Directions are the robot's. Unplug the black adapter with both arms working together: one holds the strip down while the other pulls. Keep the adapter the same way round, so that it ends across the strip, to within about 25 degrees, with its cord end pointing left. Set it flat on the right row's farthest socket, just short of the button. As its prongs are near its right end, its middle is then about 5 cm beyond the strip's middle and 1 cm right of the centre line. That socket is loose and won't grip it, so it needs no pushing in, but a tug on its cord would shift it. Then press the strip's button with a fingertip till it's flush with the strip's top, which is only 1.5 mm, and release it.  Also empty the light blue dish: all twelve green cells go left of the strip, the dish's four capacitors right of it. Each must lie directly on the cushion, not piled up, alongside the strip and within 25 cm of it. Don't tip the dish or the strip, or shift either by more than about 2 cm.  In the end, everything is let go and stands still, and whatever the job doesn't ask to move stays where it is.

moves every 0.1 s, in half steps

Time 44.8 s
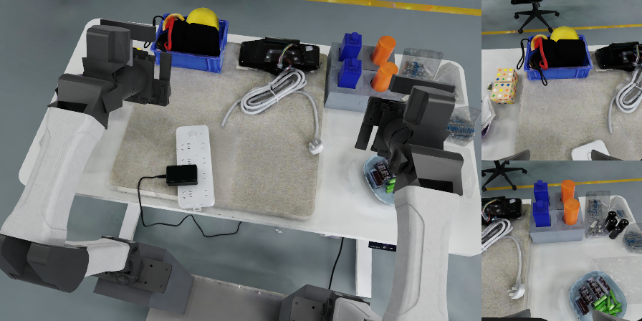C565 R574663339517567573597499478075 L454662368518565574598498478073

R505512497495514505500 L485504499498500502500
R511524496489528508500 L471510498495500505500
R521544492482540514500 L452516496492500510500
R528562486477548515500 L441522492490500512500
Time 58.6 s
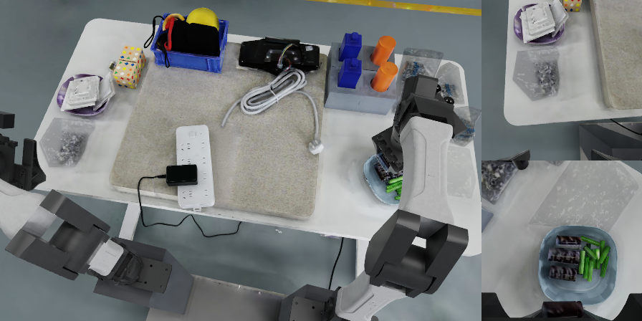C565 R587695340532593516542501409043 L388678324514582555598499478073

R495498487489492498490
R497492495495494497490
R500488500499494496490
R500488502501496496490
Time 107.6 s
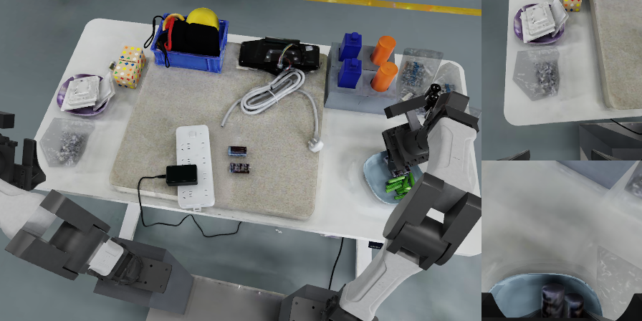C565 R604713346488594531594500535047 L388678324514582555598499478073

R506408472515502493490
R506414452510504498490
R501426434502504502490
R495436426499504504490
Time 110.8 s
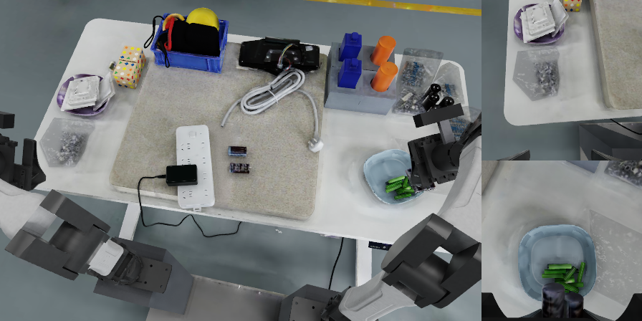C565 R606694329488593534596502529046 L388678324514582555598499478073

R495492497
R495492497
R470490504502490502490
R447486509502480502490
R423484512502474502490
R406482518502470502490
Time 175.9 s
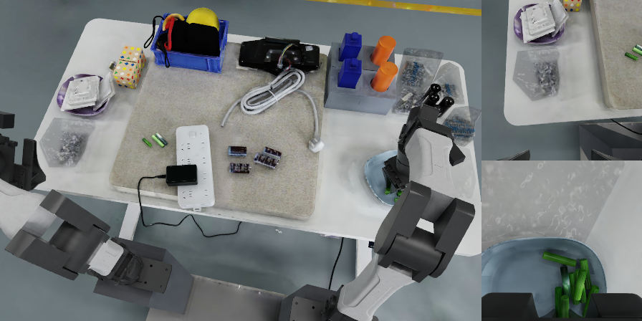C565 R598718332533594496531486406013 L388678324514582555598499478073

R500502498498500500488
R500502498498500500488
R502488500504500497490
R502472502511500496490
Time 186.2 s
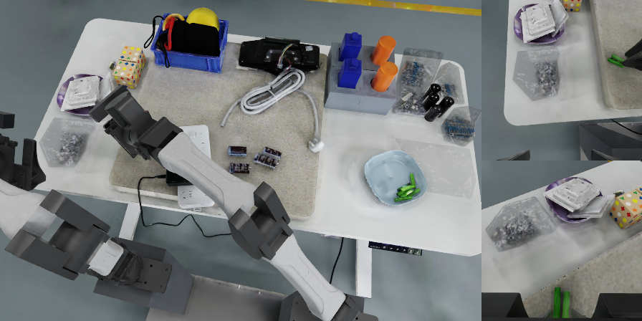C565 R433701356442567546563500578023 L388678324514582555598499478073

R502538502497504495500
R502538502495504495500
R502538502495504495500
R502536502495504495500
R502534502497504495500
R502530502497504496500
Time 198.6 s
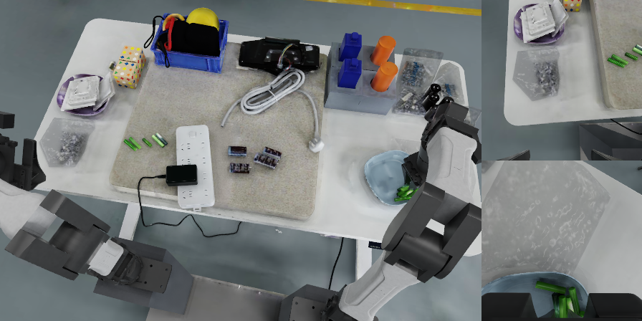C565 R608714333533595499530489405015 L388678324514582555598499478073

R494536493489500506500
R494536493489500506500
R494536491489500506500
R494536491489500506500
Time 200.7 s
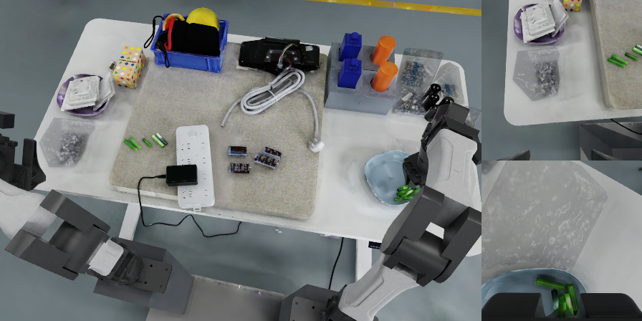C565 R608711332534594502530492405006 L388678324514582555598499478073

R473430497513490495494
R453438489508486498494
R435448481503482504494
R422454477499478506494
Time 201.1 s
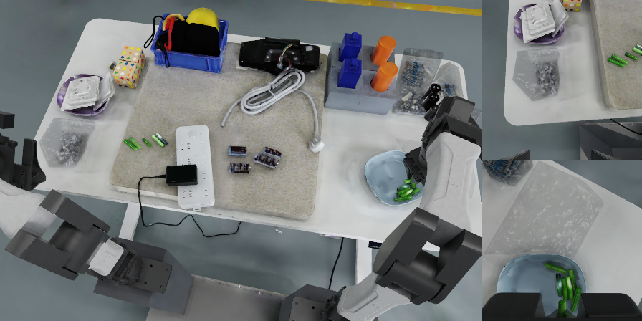C565 R603700332536593511535498406006 L388678324514582555598499478073

R425458475497476507494
R432460475497476507494
R453476479497484505494
R470490484497490505495
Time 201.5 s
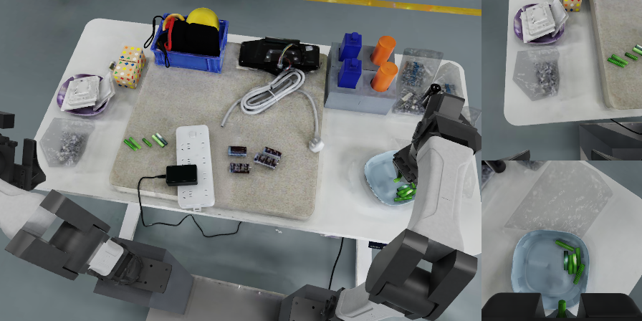C565 R595694330533593516544500410006 L388678324514582555598499478073

R485500487495496503495
R490504490495498503494
R493502493
R493502495
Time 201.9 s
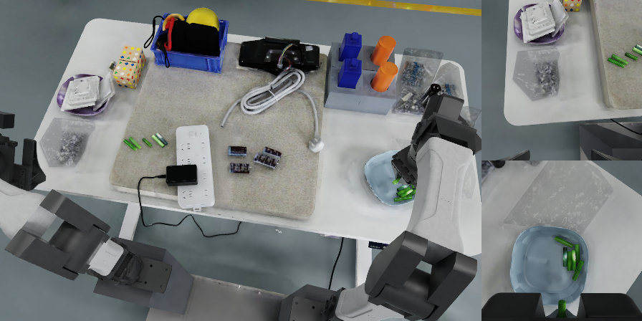C565 R594694329532593516545499411006 L388678324514582555598499478073

R493502495
R493502497
R493502497
R493502497
R493502497
R493502497
R493502497
R496502499
hold
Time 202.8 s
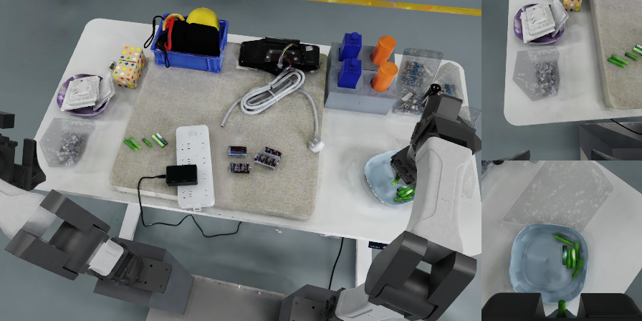C565 R593694328532594515545499411006 L388678324514582555598499478073

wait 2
R476498513502488500495
R452494526504476499494
R430492539506466501494
R423488544510462500495
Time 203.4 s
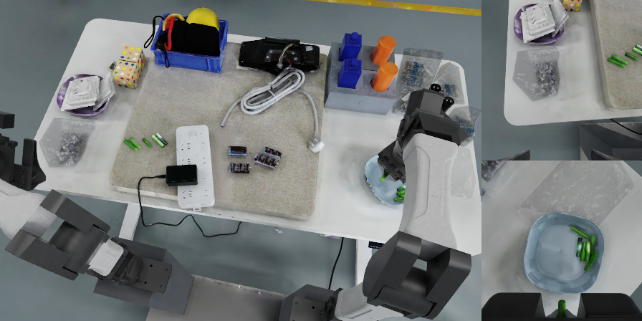C565 R585694332529594518556499417006 L388678324514582555598499478073

R428484546512462500495
R431480549514462499495
R429478551516462499495
R428474556518462498495
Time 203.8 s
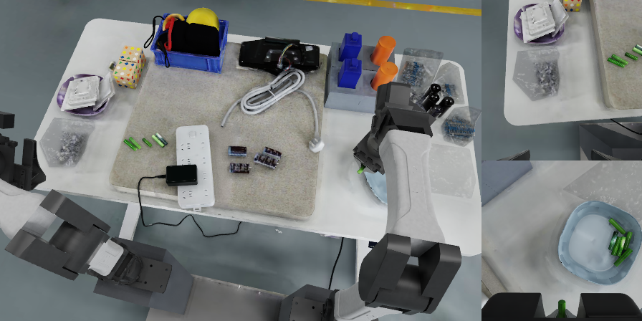C565 R572694337523594526572501431006 L388678324514582555598499478073

R429470560518462498495
R429468562520464498495
R427470562518464498495
R427478560514462499495
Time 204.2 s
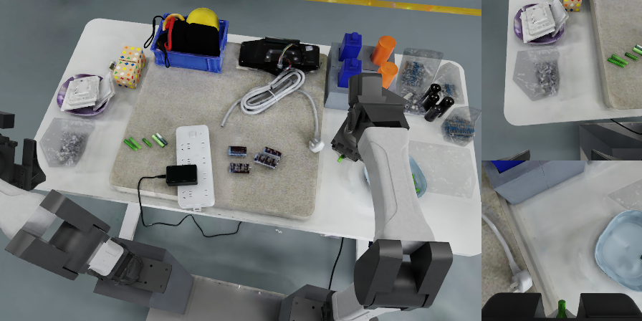C565 R560690343517592536585505447006 L388678324514582555598499478073

R422480549512462500495
R422478539512462500495
R419478523514462499495
R416478517515462501495
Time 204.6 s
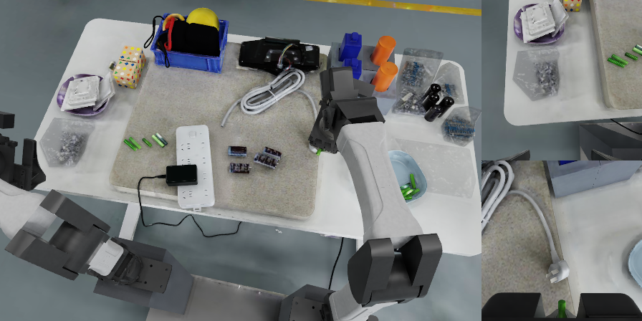C565 R546688346509590542594506466006 L388678324514582555598499478073

R415480512515462501495
R414478508515462501495
R413478506516462501495
R413476504517462503495
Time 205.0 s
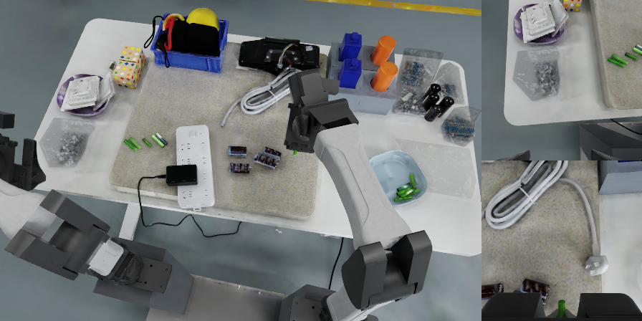C565 R532688346500589545599507487006 L388678324514582555598499478073

R413476504517462503495
R413478502517462503495
R413478502517462503495
R411478504517462503495
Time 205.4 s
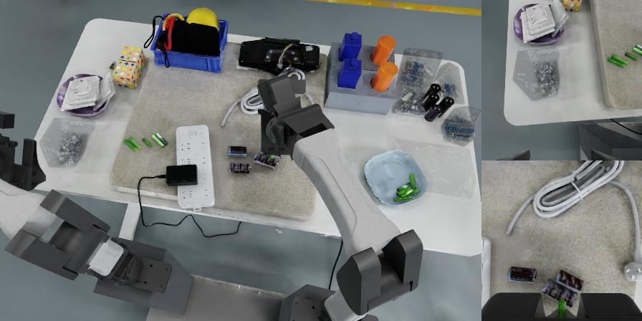C565 R518687343490587548599507508006 L388678324514582555598499478073

R409478506517462505495
R408478509517462505495
R406478511517462505495
R403480514515462503495
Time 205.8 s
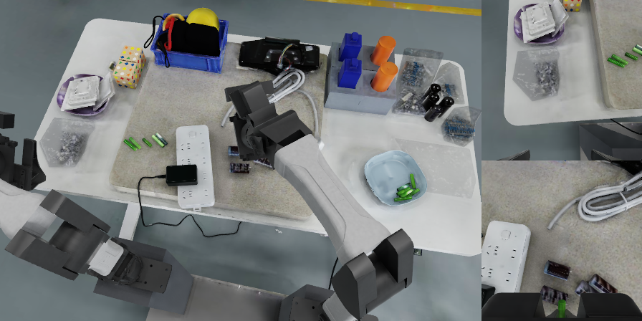C565 R504685341479585549596508528006 L388678324514582555598499478073

R403484514515462503495
R402488512513462503495
R404488510513460503495
R402486508513460503495
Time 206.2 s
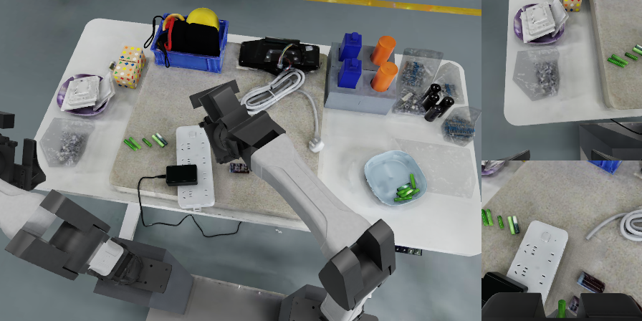C565 R492684340470583547589507545006 L388678324514582555598499478073

R402486508513460503495
R401486506513460503495
R401488506513460503495
R401490504513460503495
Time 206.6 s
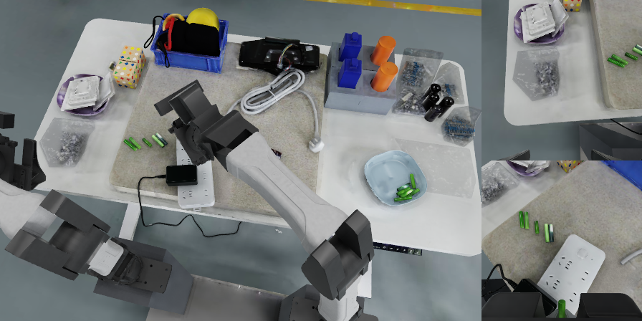C565 R475682339459580543576505565006 L388678324514582555598499478073

R402494502513460501495
R402496502511460502495
R404506499511464502495
R407514497508466500495
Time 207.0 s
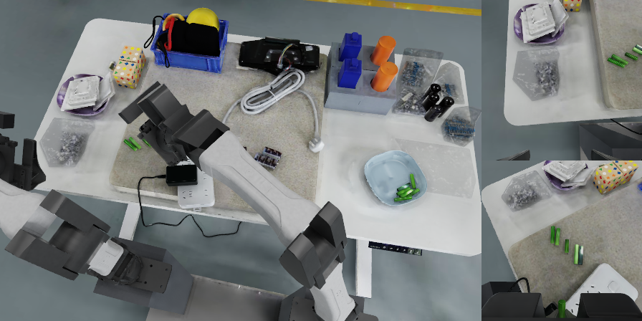C565 R460682338450578538562502579006 L388678324514582555598499478073

R415530495504478499495
R414538499502488500495
R423550502
R427558503
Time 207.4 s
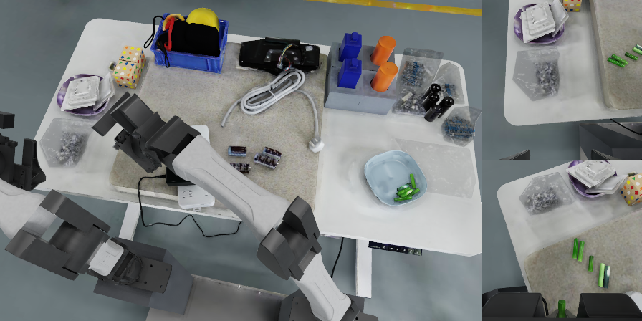C565 R447688336447578533554501584006 L388678324514582555598499478073

R430560506
R431556512504506501495
R446534517507506505495
R453528518507506505495
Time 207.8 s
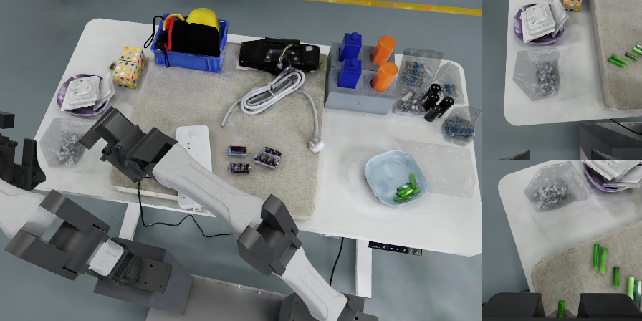C565 R439698334448580531552501585006 L388678324514582555598499478073

R457522519505508505495
R453524522506508507495
R463526518505506505495
R474530514504506501495
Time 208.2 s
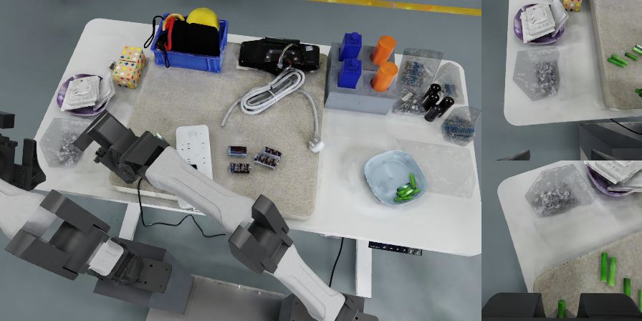C565 R434701335447579532553501585006 L388678324514582555598499478073

R477524515505506503495
R477522517505506503495
R479518517505506505495
R481520516505506503495
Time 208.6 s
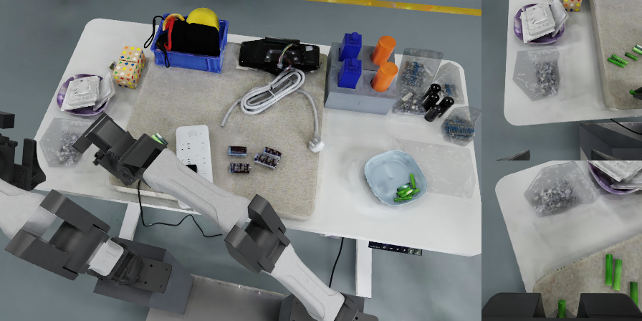C565 R432703335447579532553501585006 L388678324514582555598499478073

R483522516505506503495
R487530515502506502495
R489534515
R490534512
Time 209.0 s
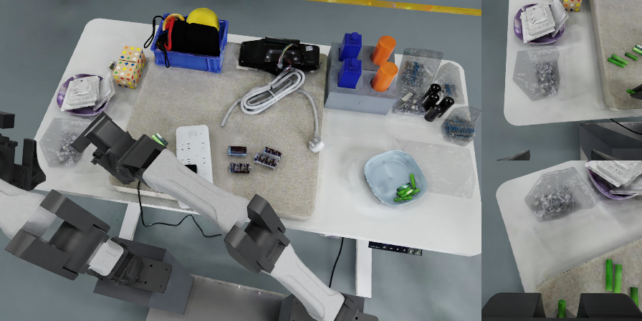C565 R431703336446577533553501585006 L388678324514582555598499478073

R494534511
R494530511502506498514
R496526511502504500509
R496526511502504500509
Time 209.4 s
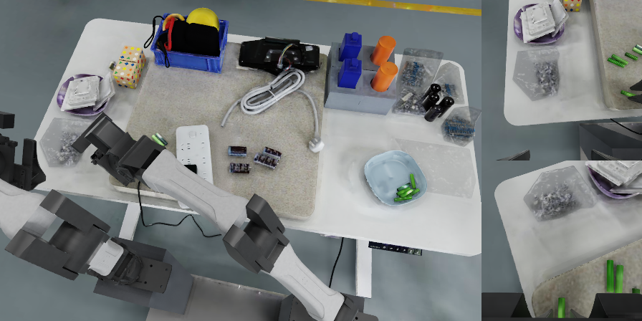C565 R431704336446577533553501585020 L388678324514582555598499478073

R496524509502504498495
R496514509
R494512511
R494512511
R494512511
R494512511
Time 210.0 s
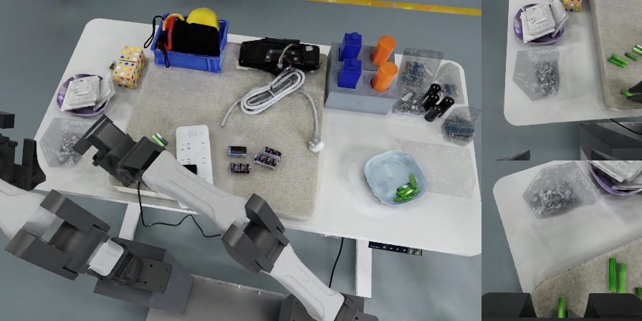C565 R431706336446578533553501585015 L388678324514582555598499478073

R494512511
R496512509
R496510509
R496510509
R496510509
R496510509
R496510509
R496510509
R496510509
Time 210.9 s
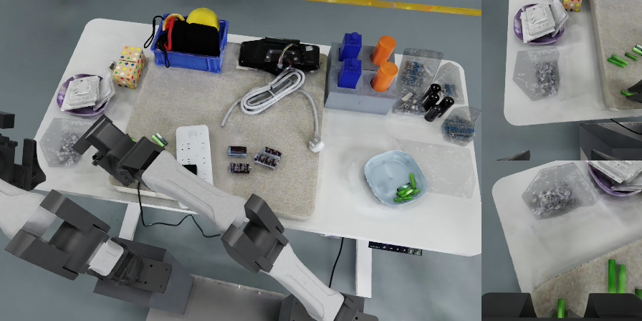C565 R431706337446578534554500584015 L388678324514582555598499478073

R497510507
R497510507
R497510507
R497510507
R497510507
R497510507
R497510507
R497510507
R497510507
R499510504
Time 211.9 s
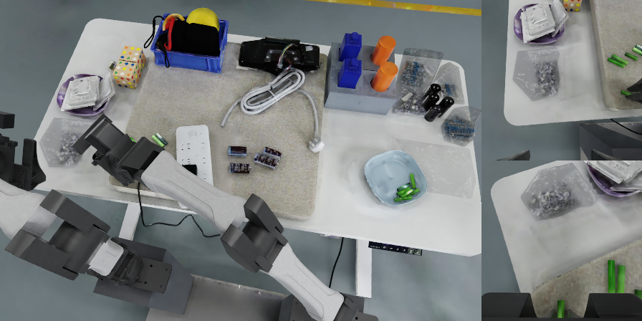C565 R430706337447577534554500584015 L388678324514582555598499478073

R499510504
R499510504
R499508504
R499508504
R499508504
R499484504503502505500
R501460504506502509500
R511438504506502511500
R525416503506502511500
R548402504506502509500
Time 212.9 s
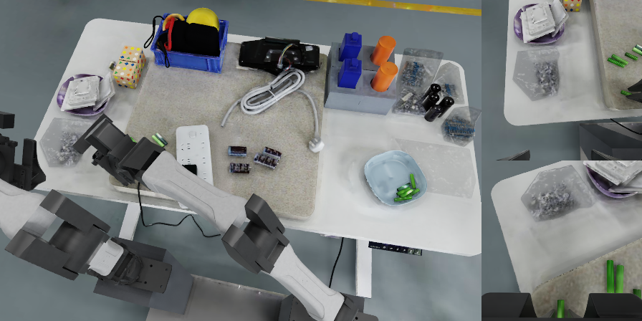C565 R431704337446576535555500584015 L388678324514582555598499478073

R566394501503500505500
R584396501
R593408503500500500500
R598424498497498496500
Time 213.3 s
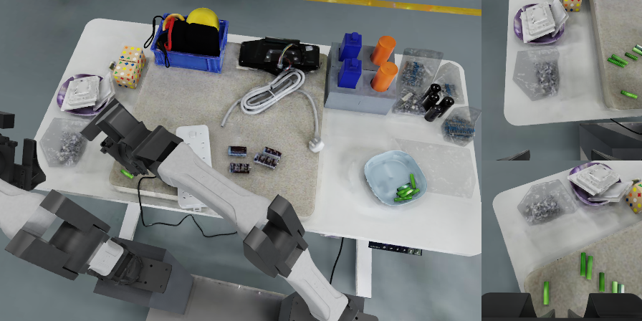C565 R439693338445575538557499582015 L388678324514582555598499478073

R594436491495494495500
R597448484493498493500
R600456481491502494500
R605462482491518496500
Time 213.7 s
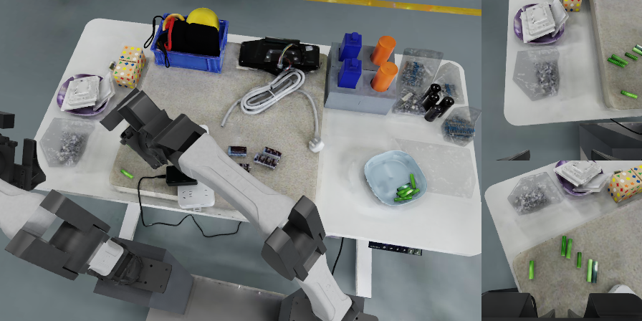C565 R453686339450578538559499580015 L388678324514582555598499478073

R605466482489530498500
R605472484490542500500
R604474489492550500500
R607480492492554500500
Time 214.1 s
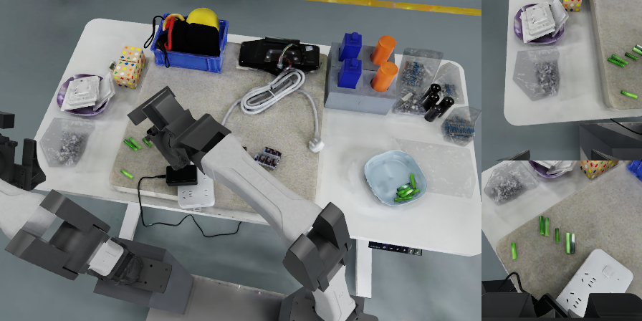C565 R467685338459581542573502568015 L388678324514582555598499478073

R607482494492556500500
R609484494492556500500
R611486491492556500500
R610486489492556500500
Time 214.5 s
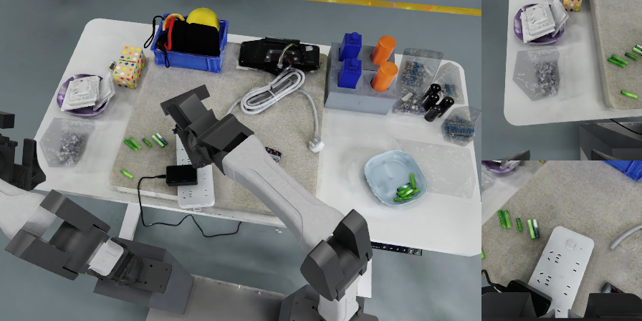C565 R481686338472583548589503546015 L388678324514582555598499478073

R610486487492556500500
R609488486491556498500
R609490484491556498500
R609492484491556498500
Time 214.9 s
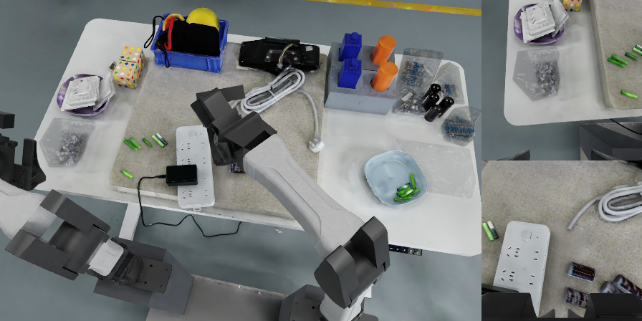C565 R494686339485585550597503524015 L388678324514582555598499478073

R610492481489556498500
R610492481489556498500
R608492480491556498500
R607494476491556498500
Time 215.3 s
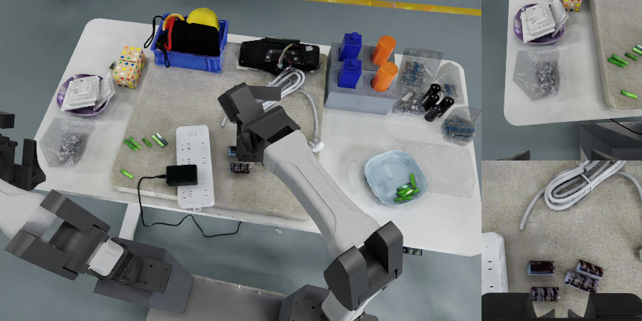C565 R510686339502588547600501493015 L388678324514582555598499478073

R605494474491556498500
R605494474489556498500
R605494474489556498500
R605494472489554496500
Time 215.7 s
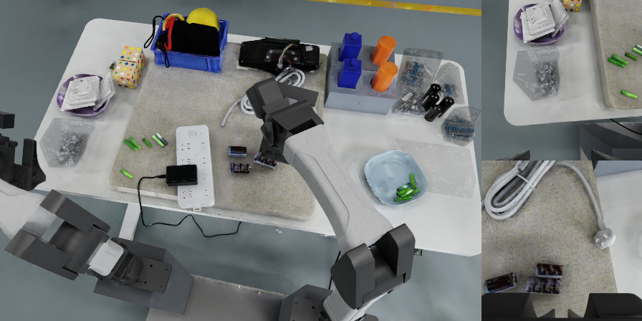C565 R525687339516590540594498465015 L388678324514582555598499478073

R602496471491554496500
R600496471491552496500
R598498471491552498500
R598502471491554498500
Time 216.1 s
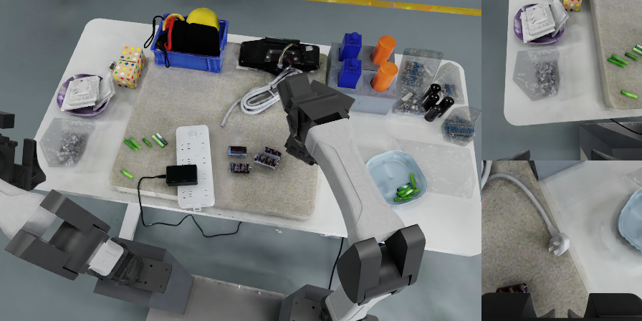C565 R540688338527591530581495442015 L388678324514582555598499478073

R596504472489554496500
R592510473489552496500
R590514473487552497500
R589518477487552497500
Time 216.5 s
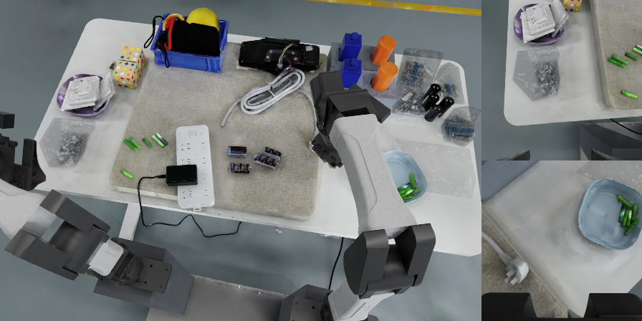C565 R555690337535592517562490422015 L388678324514582555598499478073

R588518480487552497500
R586516482489552496500
R585512485493552495500
R585510486493552495500
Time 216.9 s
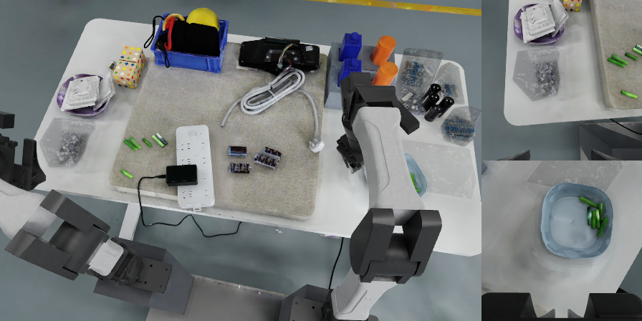C565 R569694335540592500539483409015 L388678324514582555598499478073

R585510486493552495500
R583512487495552495500
R582514483495552495500
R579518479497554495500
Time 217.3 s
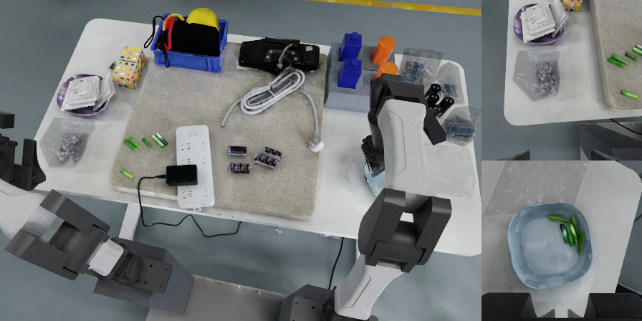C565 R582698334540591486513479403015 L388678324514582555598499478073

R577520478497552495500
R551512481499538496500
R543512483498522498500
R537512482498510498500
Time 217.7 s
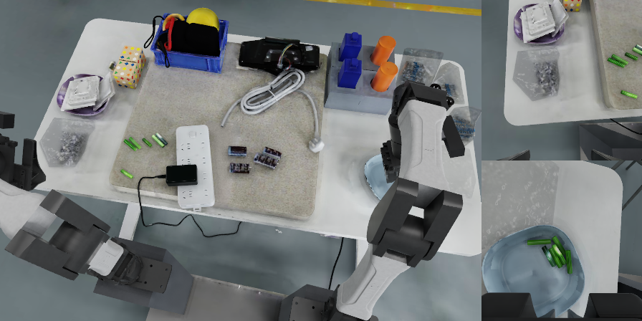C565 R591702332538590477495477403015 L388678324514582555598499478073

R537514482496506501500
R533514483494504501500
R529518482
R521518483
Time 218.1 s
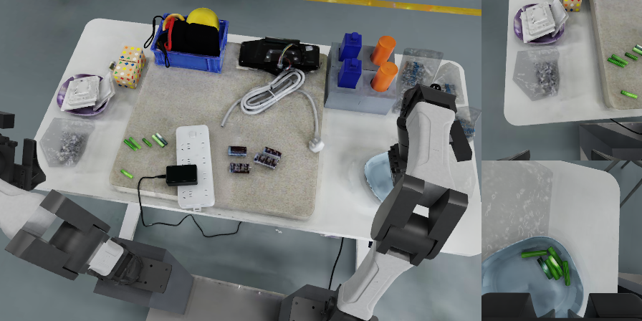C565 R596704331537589474491475403015 L388678324514582555598499478073

R519514484
R517514482
R517512482
R517510482
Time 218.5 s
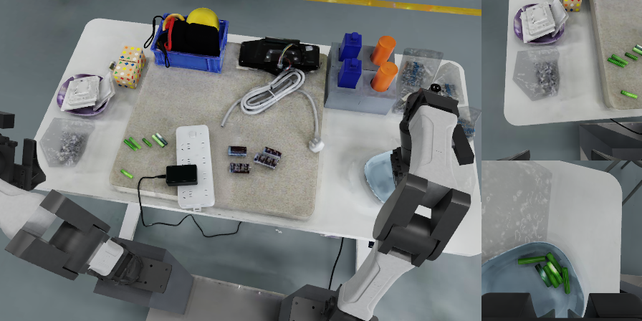C565 R598707330537589473492475404015 L388678324514582555598499478073

R517510482
R513504485
R510500488
R506496491
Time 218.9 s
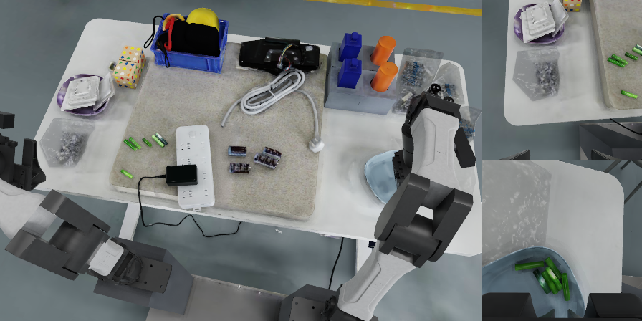C565 R600709329537589473492475404015 L388678324514582555598499478073

R504494489
R503494487
R503494487
R503494487
R503494487
R503494487
R503494487
R502494489
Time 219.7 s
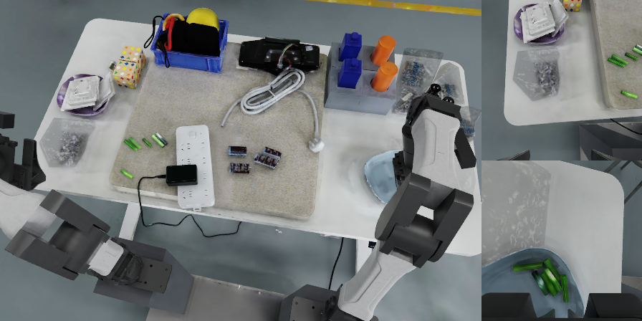C565 R600709329536589473492474404015 L388678324514582555598499478073

R501490494
R502488498
R500488500
R500488500
R500488500
R500488500
R500488500
R500490500
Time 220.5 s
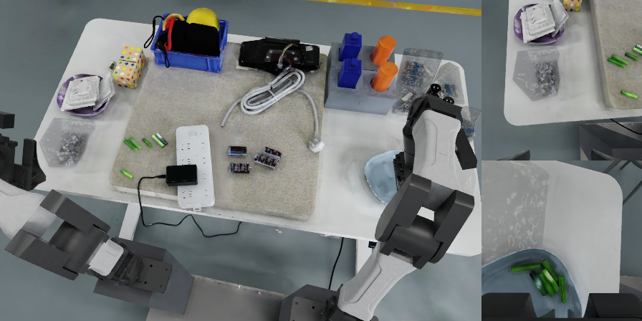C565 R600709328536589473492474404015 L388678324514582555598499478073

R500494498
hold
hold
hold
